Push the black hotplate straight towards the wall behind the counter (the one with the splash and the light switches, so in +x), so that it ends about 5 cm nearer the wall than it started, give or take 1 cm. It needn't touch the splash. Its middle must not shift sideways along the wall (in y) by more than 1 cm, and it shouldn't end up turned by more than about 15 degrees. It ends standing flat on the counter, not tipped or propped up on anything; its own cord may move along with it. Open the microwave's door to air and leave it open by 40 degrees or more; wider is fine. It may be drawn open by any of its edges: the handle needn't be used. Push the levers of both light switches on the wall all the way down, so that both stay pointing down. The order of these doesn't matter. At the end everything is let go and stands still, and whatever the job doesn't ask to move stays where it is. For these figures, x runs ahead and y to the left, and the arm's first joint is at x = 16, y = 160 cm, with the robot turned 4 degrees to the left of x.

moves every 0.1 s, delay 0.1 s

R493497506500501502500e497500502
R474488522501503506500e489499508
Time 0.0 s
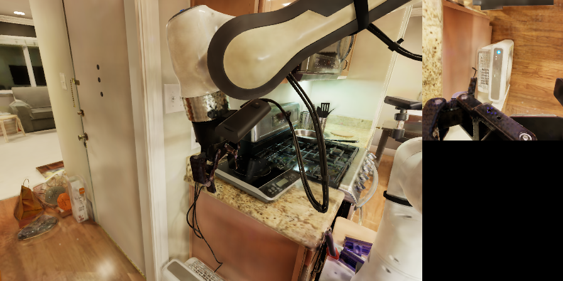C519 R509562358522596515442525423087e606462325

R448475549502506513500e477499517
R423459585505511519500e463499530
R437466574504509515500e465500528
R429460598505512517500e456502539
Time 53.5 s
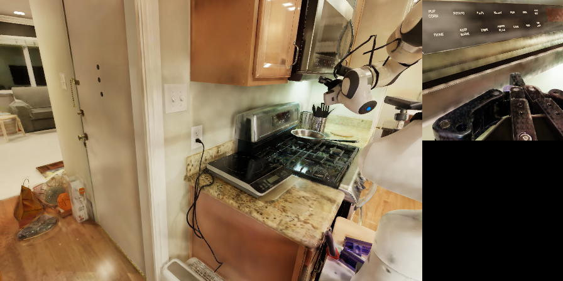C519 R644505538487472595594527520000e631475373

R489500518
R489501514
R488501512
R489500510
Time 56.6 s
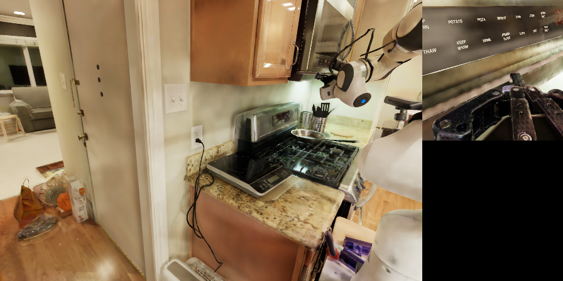C519 R643502543489476596594528518000e632477376

R510475476
R512475473502500499500
R514475469
R515475467503501499500
R515474464503501500500
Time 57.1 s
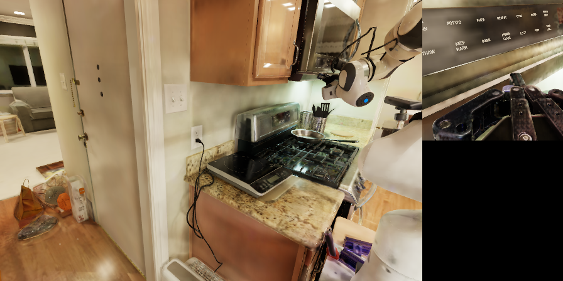C519 R645502541490477597595528516000e631476374

R515474462504501500500
R514474460504501500500
R514474459504501500500
R512474458504502500500
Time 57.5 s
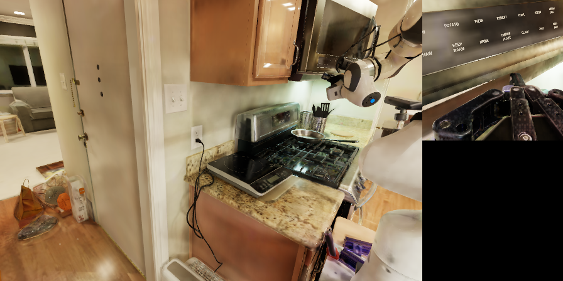C519 R649502535491478597595527515000e628473369

R511474457504502500500
R509474457504502500500
R508474457505502500500
R506474457505502501500
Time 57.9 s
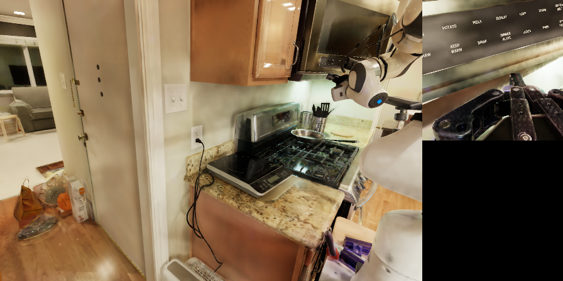C519 R651502528494478597596527512000e624469364

R504474456505501501500
R503474456505501500500
R501474456504501500500
R500474456504502500500
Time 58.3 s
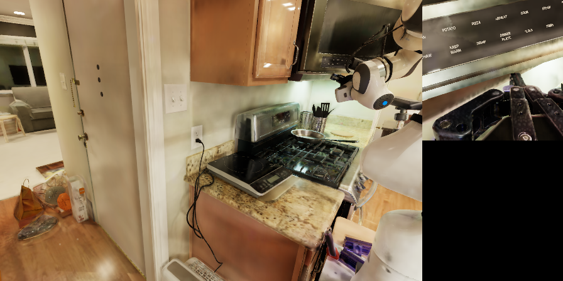C519 R653502521496478597596527510000e619467360

R499474456504502500500
R497474455505502500500
R497474455505501500500
R497474460505501500500
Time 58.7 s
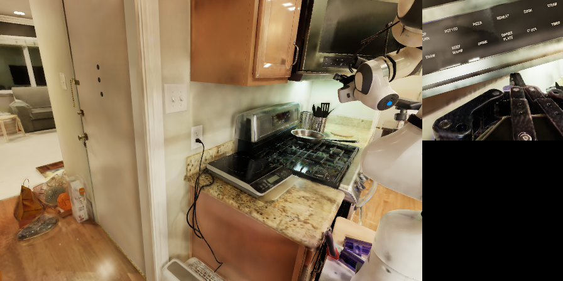C519 R653502515498479598596528508000e614465356

R497474465505500500500
R498474470505500500500
R499474473505500500500
R499481476506500500500
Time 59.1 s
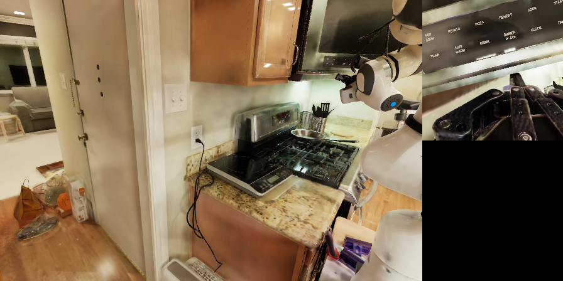C519 R652502510499479598596527507000e608463353

R499487478506500500500
R499495480506500500500
R501502481504500500500
R502509481503501499500
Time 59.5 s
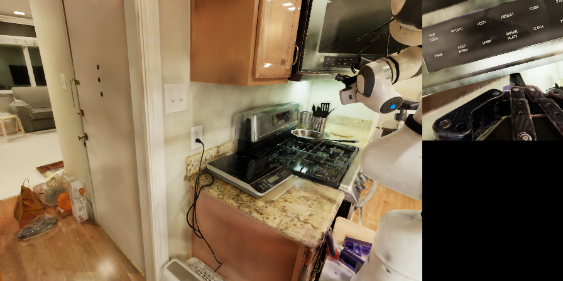C519 R651502508498476597596528509000e607463352

R504516481
R502520479
R500520478
R499517478
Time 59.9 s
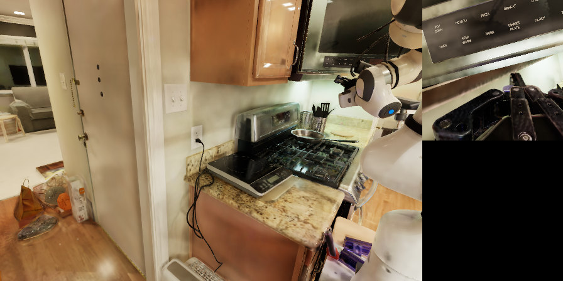C519 R650505507498474597596527509000e607463352

R498513479500501499540
R497510479500501499540
R497507478500501499540
R496506478500502499540
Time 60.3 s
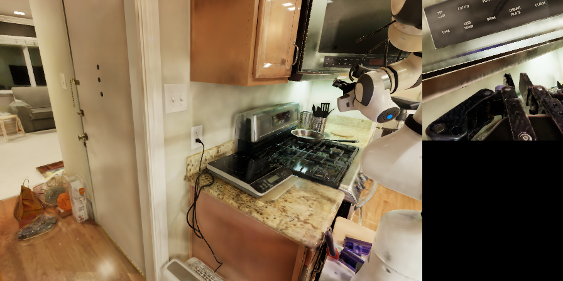C519 R648508506498474597596528510021e607463352

R496505477500502499540
R496505478500502499540
R497504479500501499533
R499503480500501499520
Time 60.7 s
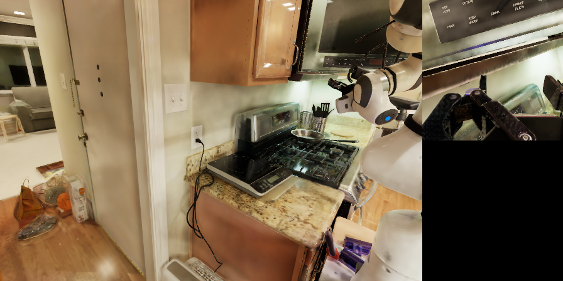C519 R647509505498474597596528509074e606463351

R501502481500501499506
R502501482
R502501482
R502501482
